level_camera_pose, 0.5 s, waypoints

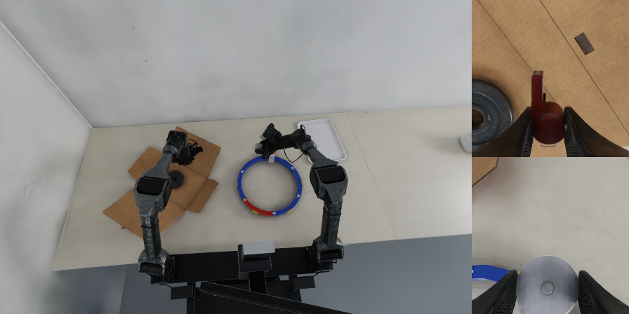R 114 963 589, -64 72 25, 49 13 86, 49. L -228 994 528, -2 100 7, 91 -1 41, 24. Camera 1070, 0 87 49, 100 0 0
R528741397436572525549513586049 L443749382498600507591499541024

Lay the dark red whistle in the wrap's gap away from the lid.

R512737390425564516532514594035 L436753381496600507585500553005
